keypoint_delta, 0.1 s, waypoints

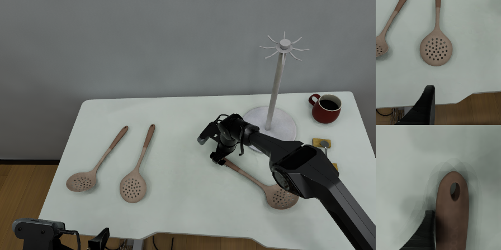R 17 863 430, -9 99 11, 63 -3 77, 79. L -304 551 108, 12 70 70, 99 -3 -13, 100. Camera 877, -12 83 54, 99 14 0

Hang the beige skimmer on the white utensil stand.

R484501492529498508490505456
